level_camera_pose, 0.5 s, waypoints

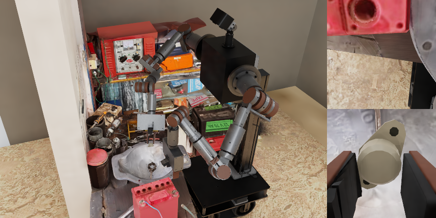R -67 1124 1342, -2 86 -50, -100 0 5, 24. L 42 1099 1103, 1 100 -1, -34 1 94, 72. Camera 1358, 0 56 83, 100 0 0
R483781585498586450400500505024 L511775526501600499466501594072

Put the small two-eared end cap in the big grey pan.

R485781584498586450400500505000 L511775526501600499465501594072
